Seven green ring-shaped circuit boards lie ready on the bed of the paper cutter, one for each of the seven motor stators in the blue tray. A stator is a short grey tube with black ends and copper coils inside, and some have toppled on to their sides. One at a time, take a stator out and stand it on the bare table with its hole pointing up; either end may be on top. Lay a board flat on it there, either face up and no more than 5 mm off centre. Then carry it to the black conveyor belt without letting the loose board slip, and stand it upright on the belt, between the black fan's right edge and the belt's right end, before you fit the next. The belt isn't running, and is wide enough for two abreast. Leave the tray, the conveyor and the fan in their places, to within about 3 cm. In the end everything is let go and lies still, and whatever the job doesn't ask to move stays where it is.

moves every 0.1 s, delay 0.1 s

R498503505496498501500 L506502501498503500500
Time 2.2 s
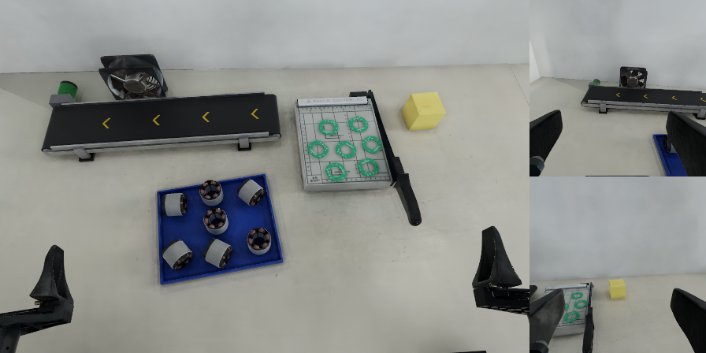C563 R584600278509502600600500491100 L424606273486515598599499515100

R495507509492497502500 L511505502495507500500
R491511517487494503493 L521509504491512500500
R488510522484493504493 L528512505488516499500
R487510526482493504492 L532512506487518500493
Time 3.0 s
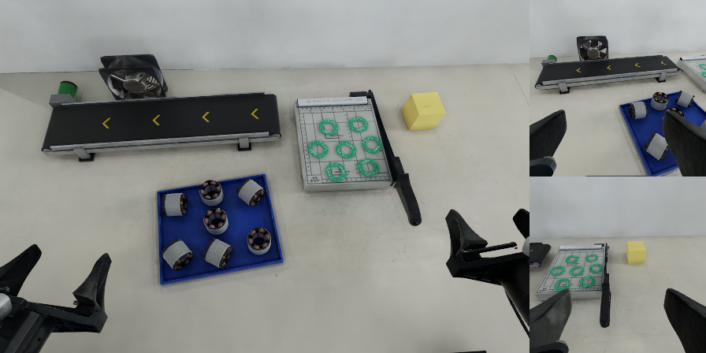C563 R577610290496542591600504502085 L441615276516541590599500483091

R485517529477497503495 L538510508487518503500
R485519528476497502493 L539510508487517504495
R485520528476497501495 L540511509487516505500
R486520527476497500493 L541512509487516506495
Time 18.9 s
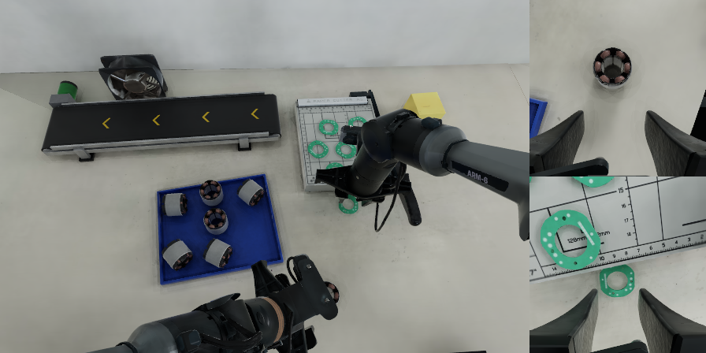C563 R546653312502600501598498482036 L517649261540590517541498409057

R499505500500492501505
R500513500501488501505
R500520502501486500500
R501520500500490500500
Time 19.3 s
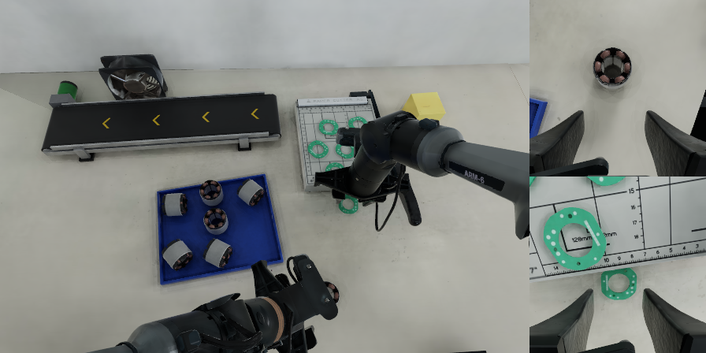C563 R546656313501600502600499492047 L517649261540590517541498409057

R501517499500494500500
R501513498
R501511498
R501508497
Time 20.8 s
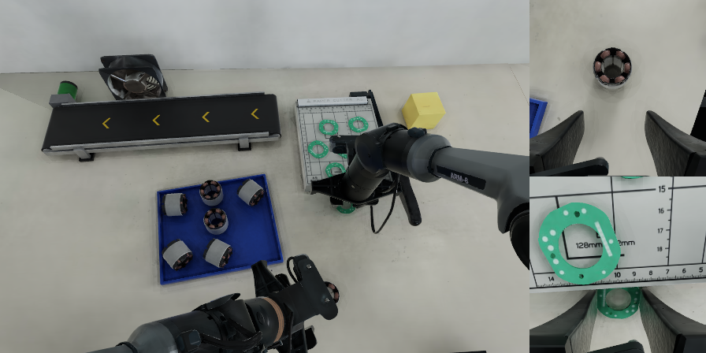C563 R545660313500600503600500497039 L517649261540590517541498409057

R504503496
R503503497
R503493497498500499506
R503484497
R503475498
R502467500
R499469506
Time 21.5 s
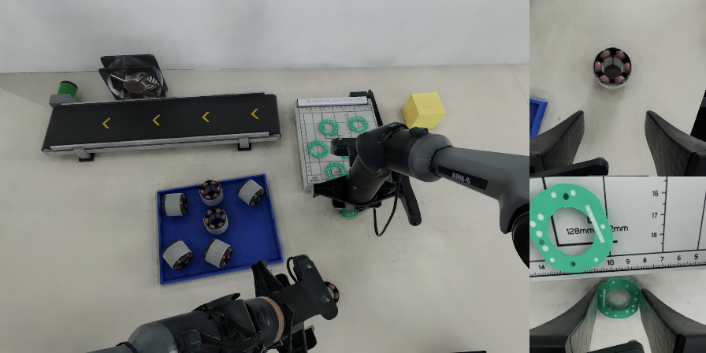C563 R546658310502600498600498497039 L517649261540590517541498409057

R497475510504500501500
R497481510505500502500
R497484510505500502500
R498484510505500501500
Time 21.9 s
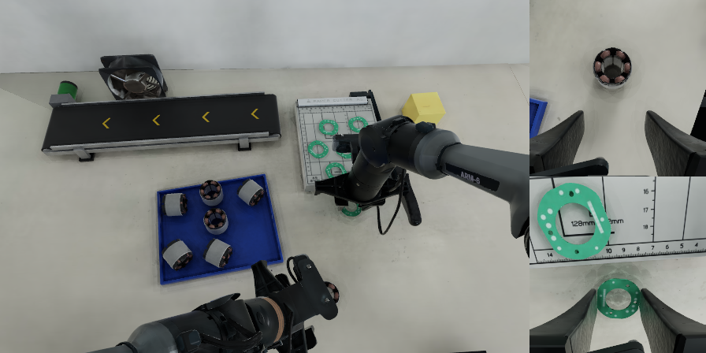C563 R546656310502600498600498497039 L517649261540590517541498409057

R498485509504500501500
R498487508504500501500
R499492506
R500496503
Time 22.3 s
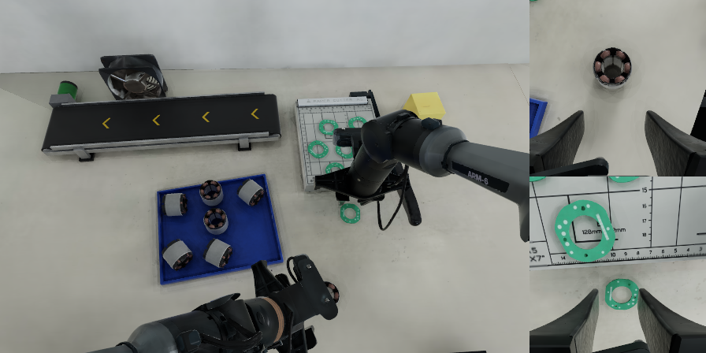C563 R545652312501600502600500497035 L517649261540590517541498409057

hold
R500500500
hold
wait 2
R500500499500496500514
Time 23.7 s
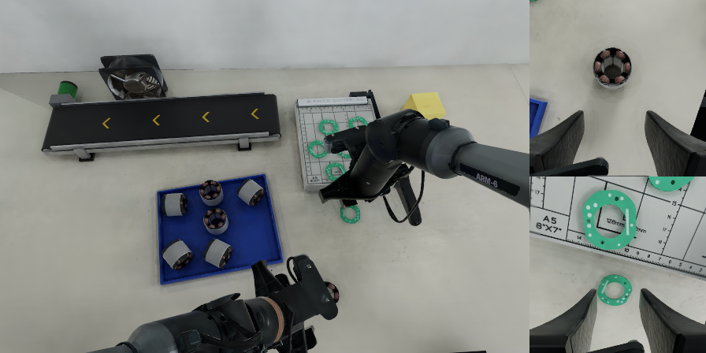C563 R546651311501600502594499533039 L517649261540590517541498409057

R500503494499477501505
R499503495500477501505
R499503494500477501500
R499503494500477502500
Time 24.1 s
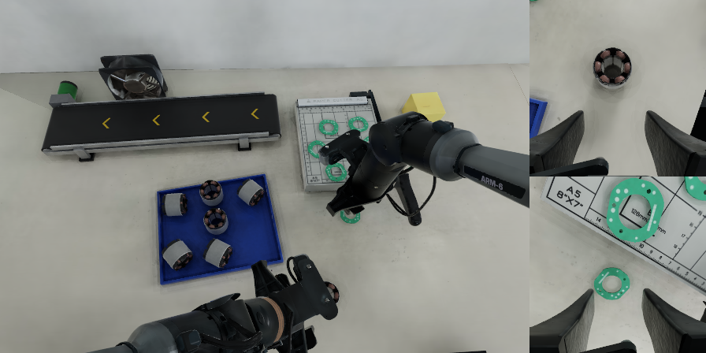C563 R547651309501600501582499557044 L517649261540590517541498409057

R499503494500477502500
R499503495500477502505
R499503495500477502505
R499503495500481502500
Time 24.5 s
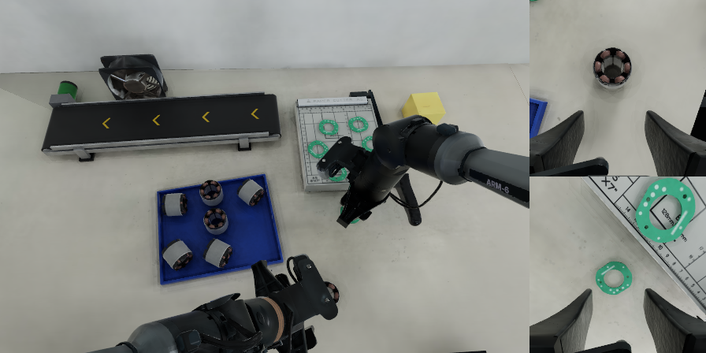C563 R548651308500600500564500577048 L517649261540590517541498409057

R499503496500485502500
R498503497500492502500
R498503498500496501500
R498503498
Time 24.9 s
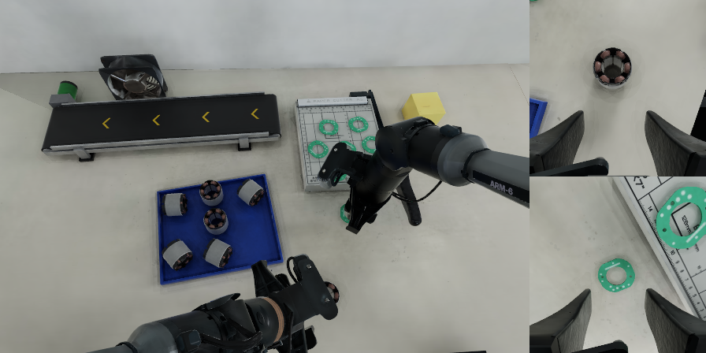C563 R548652307499600500551501586049 L517649261540590517541498409057

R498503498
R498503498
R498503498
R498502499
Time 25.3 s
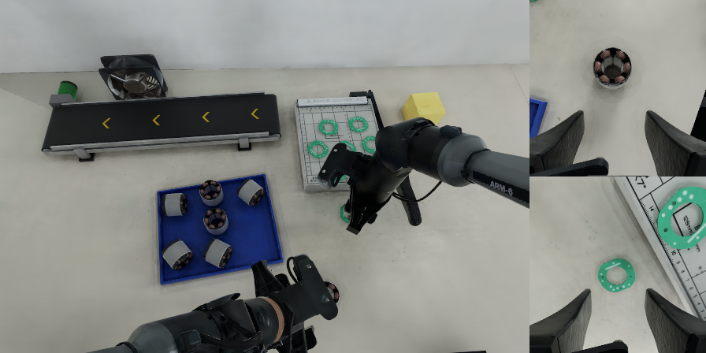C563 R548652307499600500551501586049 L517649261540590517541498409057

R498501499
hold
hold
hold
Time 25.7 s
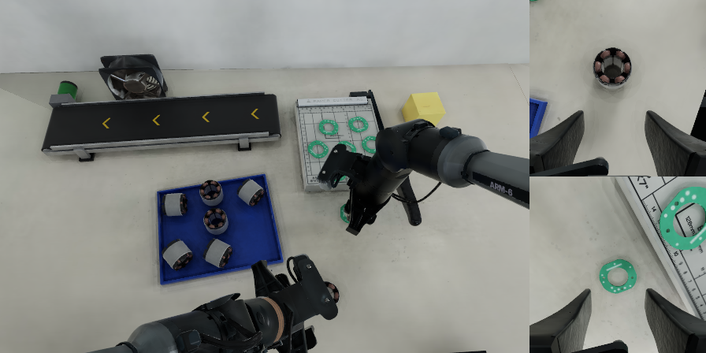C563 R548652307498600500551501586049 L517649261540590517541498409057

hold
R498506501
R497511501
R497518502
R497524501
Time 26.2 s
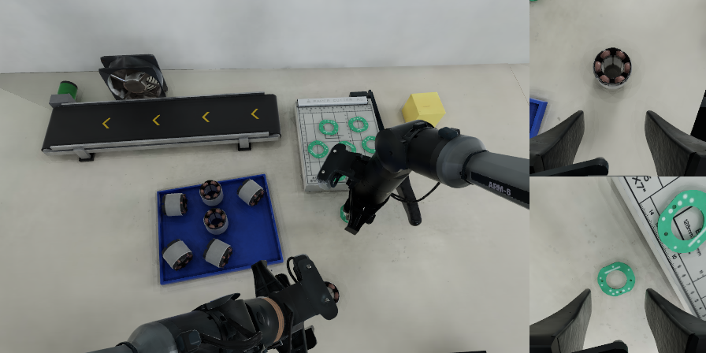C563 R548653308498600501551501586049 L517649261540590517541498409057

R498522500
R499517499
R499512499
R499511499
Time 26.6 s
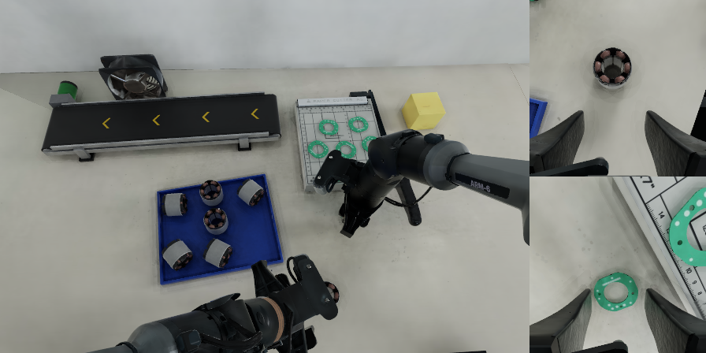C563 R547659308498600501551501586049 L517649261540590517541498409057

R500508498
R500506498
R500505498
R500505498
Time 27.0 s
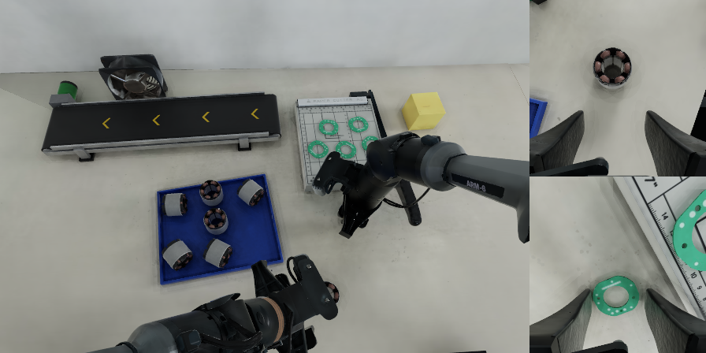C563 R547660308498600501551501586049 L517649261540590517541498409057

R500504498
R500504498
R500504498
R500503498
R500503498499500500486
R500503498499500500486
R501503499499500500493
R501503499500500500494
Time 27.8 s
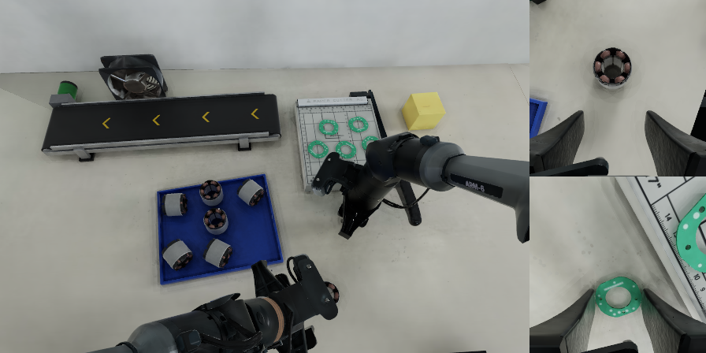C563 R546660308497600501551501586043 L517649261540590517541498409057

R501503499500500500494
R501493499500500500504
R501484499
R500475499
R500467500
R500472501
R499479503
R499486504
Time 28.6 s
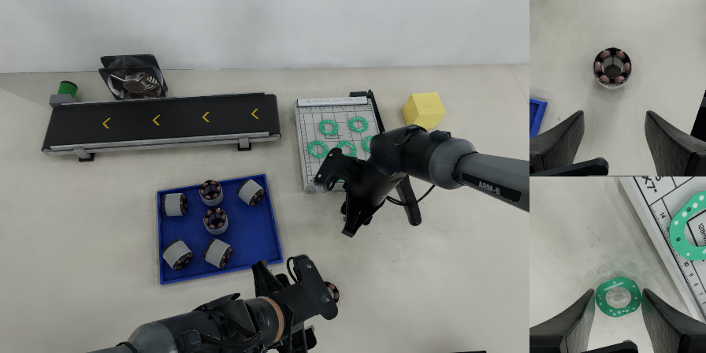C563 R547655307497600499550502586043 L517649261540590517541498409057

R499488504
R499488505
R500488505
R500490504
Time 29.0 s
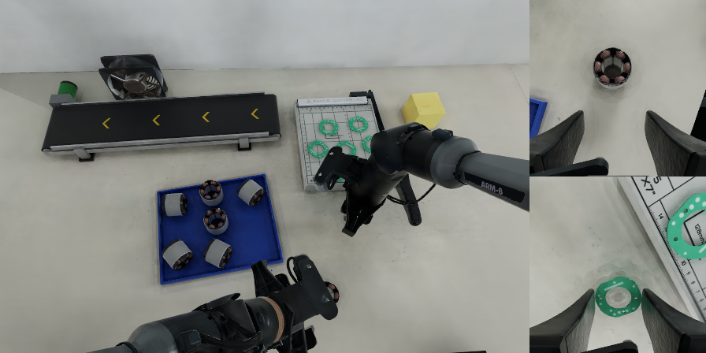C563 R546654307497600500550502586043 L517649261540590517541498409057

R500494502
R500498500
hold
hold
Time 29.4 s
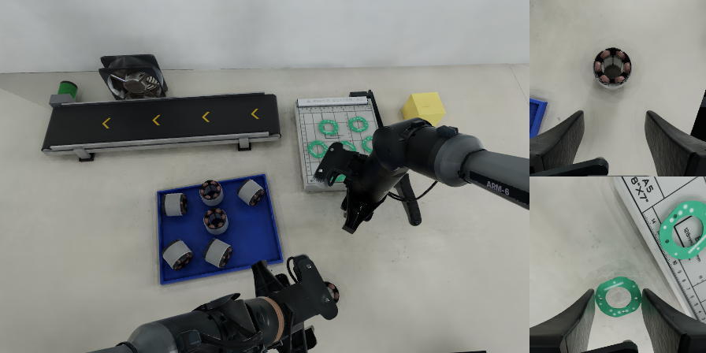C563 R546652308497600501551501586043 L517649261540590517541498409057

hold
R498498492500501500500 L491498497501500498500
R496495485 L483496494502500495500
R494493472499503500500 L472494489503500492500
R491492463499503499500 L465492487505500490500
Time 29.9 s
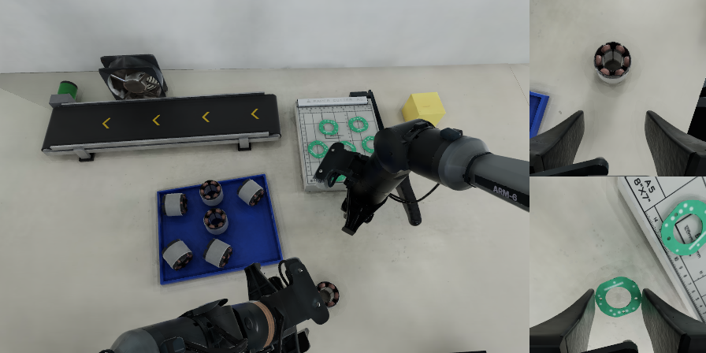C563 R545650305496600501552501585043 L514648259543588518541498409057

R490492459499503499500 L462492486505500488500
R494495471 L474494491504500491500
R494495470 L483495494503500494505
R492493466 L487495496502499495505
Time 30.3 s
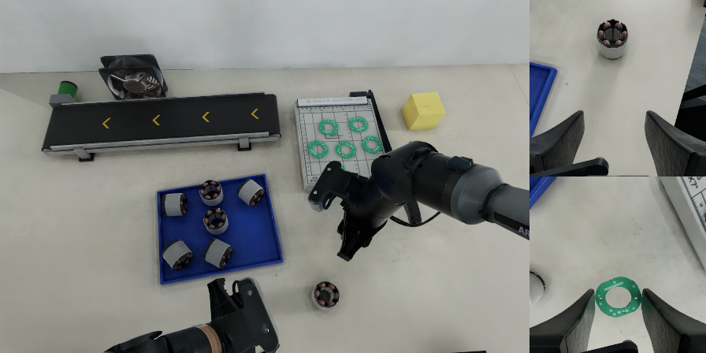C563 R542646294497600502554500584043 L503645254553582522540499408060

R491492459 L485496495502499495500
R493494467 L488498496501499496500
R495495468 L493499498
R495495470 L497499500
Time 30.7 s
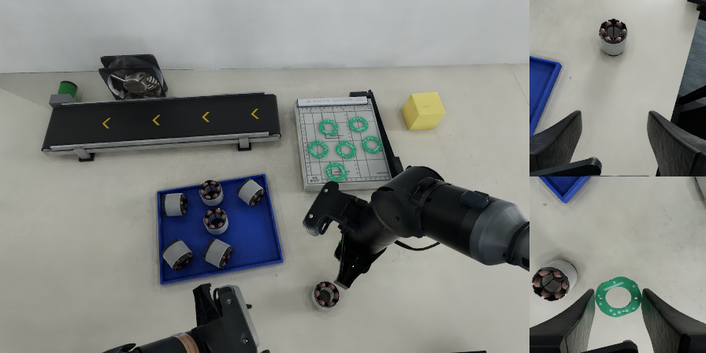C563 R539642283496600502554500584043 L499644253556579524540499408062

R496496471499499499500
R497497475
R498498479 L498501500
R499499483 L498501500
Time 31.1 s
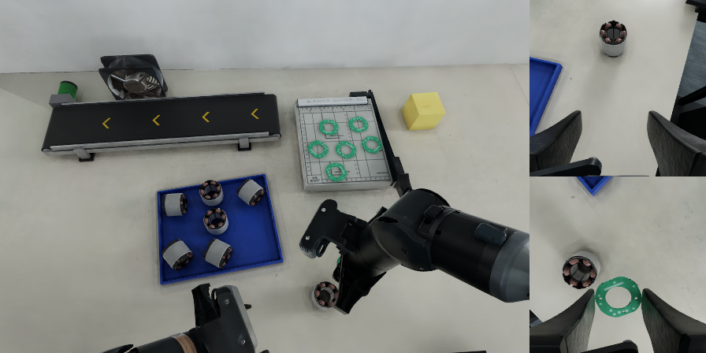C563 R537640276496600502553500585043 L499644253557579524540499408062

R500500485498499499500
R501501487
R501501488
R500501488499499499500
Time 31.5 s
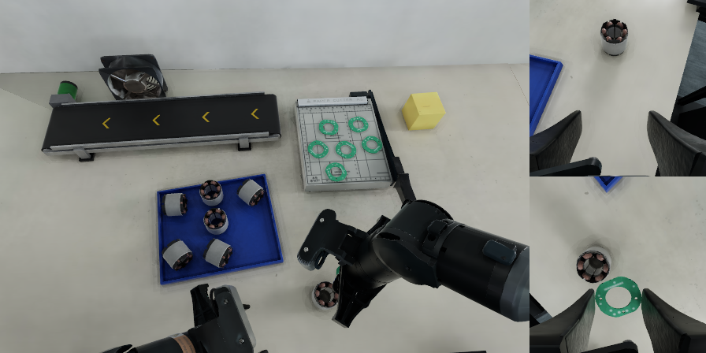C563 R536639272496600502552500585043 L499644253557579524541499409062

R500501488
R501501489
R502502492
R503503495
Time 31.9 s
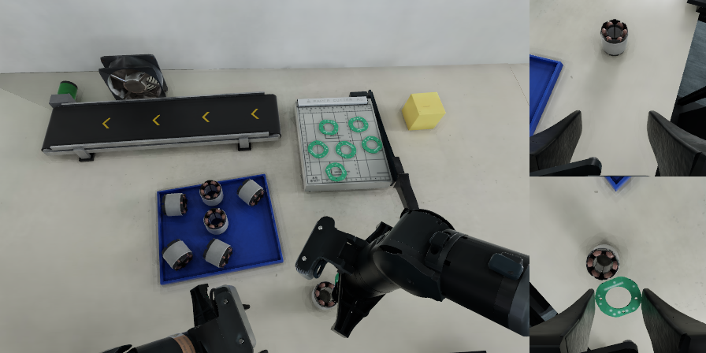C563 R535638269496600502552500585043 L499644253557579524541499409062

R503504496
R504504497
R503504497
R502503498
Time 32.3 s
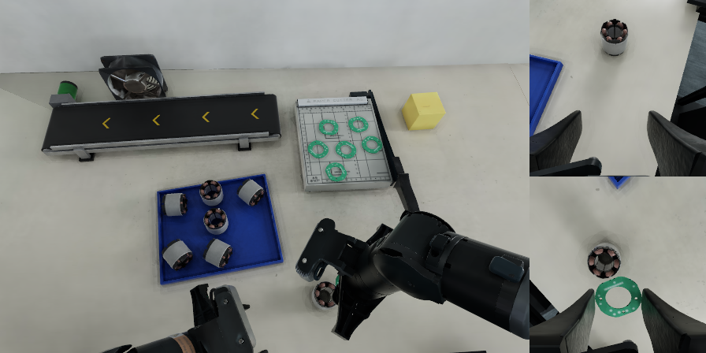C563 R536638268497600501552500585043 L499644253557579524541499409062

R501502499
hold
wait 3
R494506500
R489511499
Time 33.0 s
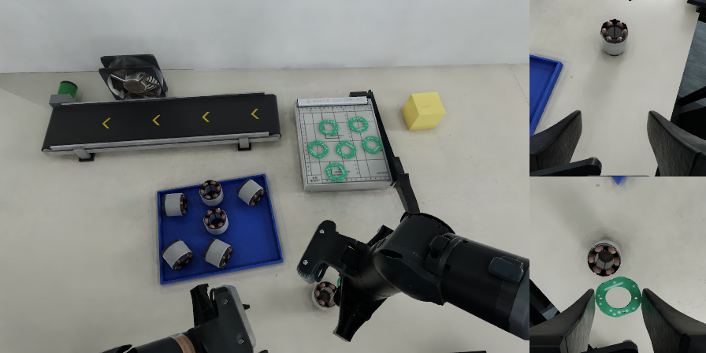C563 R536639268497600501552501586043 L499644253557579524541499409062

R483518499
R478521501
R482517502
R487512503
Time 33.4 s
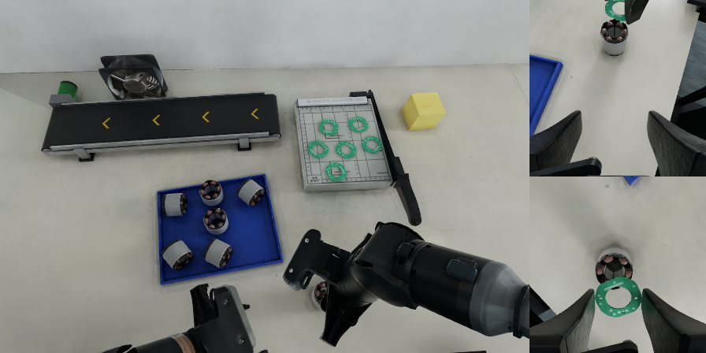C563 R532645266499600499551501586043 L499644253557579524541499409062

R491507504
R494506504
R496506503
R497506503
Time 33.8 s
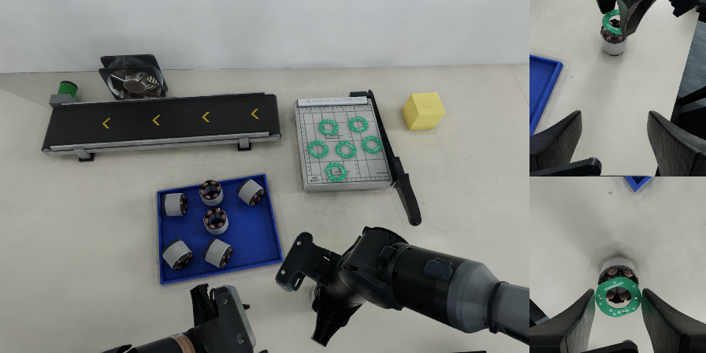C563 R530648267498600500552501586043 L499644253557579524541499409062

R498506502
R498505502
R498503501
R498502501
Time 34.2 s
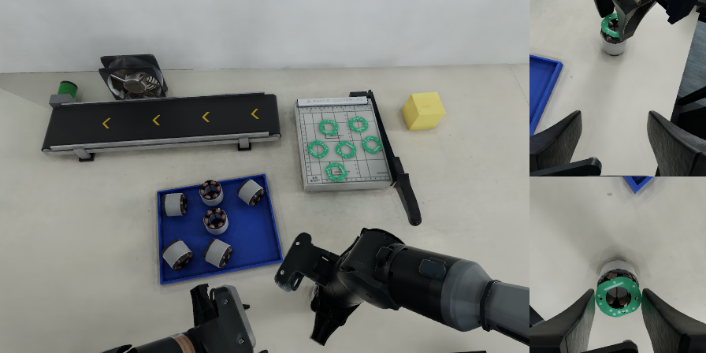C563 R530649267498600500552501586043 L499644253557579524541499409062

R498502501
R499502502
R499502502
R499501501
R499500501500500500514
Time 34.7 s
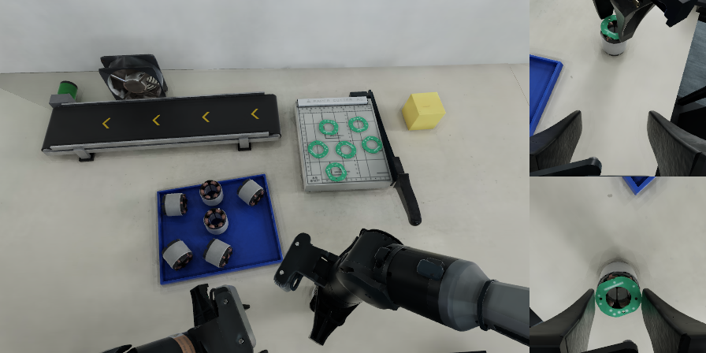C563 R530649267498600501552500586043 L499644253557579524541499409062

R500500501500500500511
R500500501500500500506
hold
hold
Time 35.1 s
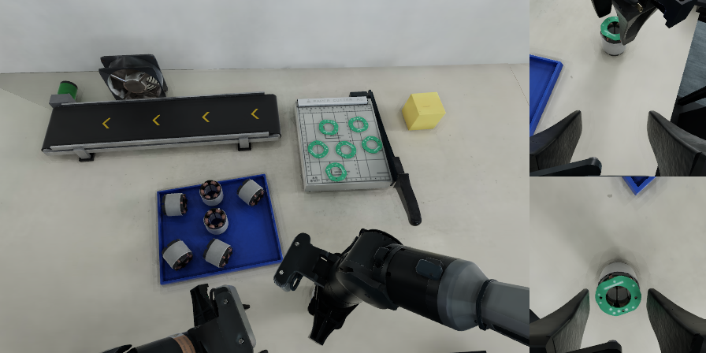C563 R530649267498600501552500586053 L499644253557579524541499409062

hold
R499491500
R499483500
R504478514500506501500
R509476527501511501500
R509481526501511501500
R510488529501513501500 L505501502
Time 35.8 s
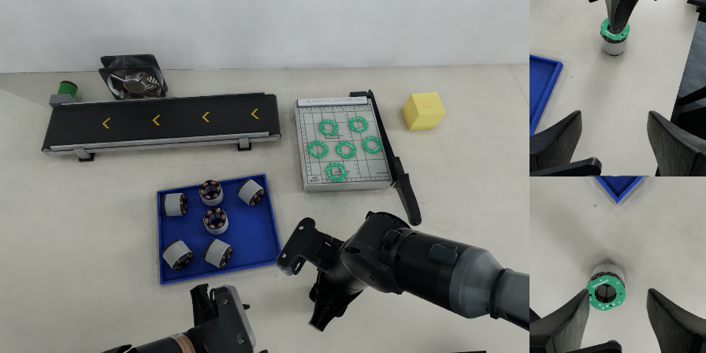C563 R530645272497600501557500582053 L499644253557579524541499409062

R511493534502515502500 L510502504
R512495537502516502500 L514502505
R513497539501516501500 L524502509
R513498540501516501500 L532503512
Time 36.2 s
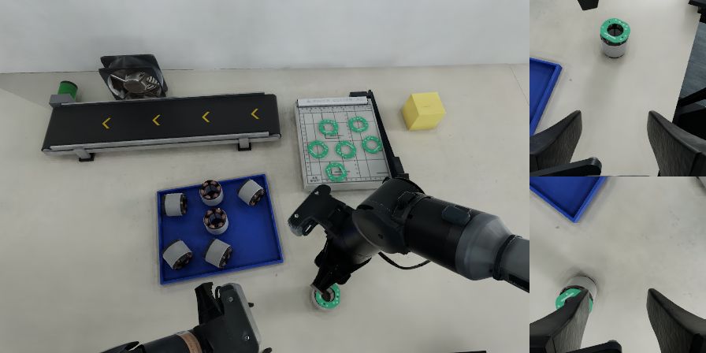C563 R534643285496600504570500571053 L502645254556579524541499409062

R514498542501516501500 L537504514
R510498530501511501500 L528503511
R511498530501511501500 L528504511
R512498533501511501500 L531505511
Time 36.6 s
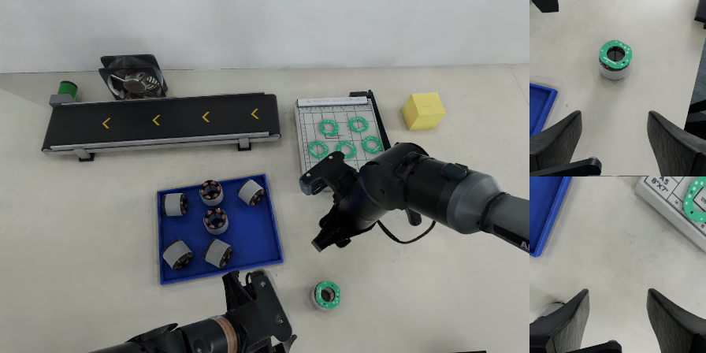C563 R537643297496600507580499561053 L512646259557578525541499409062

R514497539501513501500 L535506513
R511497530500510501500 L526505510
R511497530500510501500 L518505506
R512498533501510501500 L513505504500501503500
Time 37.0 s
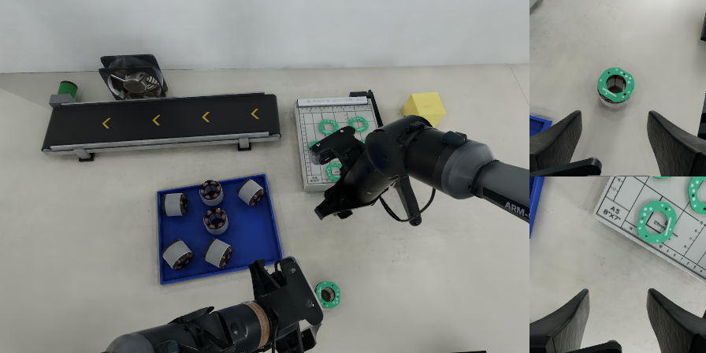C563 R540643307496600509585499552053 L520646263558578525541499409062

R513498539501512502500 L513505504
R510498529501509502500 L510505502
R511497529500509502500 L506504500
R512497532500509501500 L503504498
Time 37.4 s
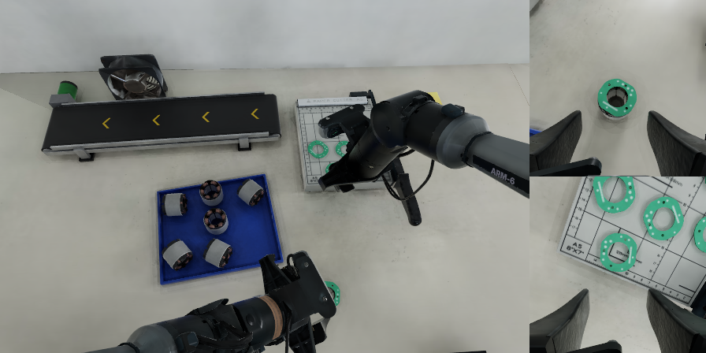C563 R544644320496599512590498543053 L524647265557578525541500409062

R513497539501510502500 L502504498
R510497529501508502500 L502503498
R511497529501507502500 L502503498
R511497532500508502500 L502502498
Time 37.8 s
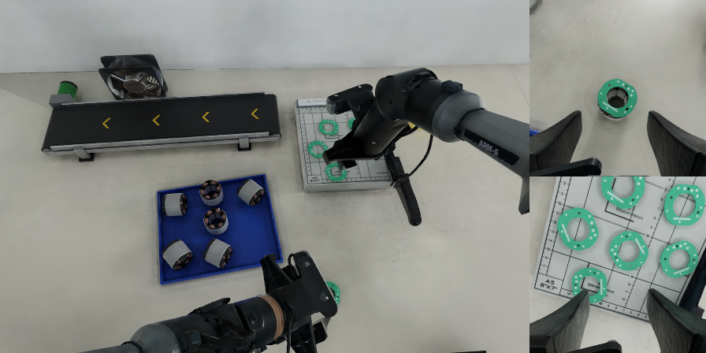C563 R547644331497599514593498536053 L524648265556579525541500409062

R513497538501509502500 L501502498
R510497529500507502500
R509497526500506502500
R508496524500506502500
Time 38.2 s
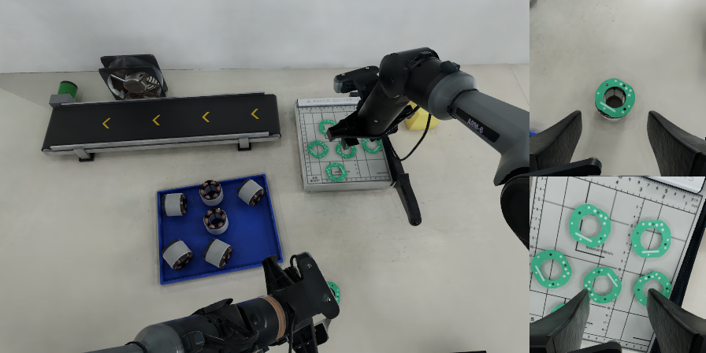C563 R551645343497599515596498529053 L524648264556579525541500409062

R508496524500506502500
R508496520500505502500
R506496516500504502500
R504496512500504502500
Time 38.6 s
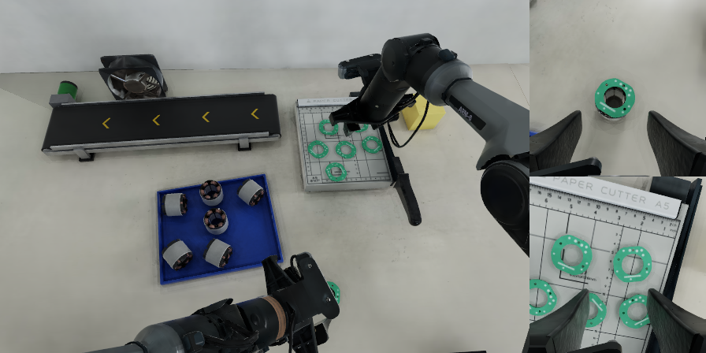C563 R553645351497599516597499524053 L524648264556579525540500409062

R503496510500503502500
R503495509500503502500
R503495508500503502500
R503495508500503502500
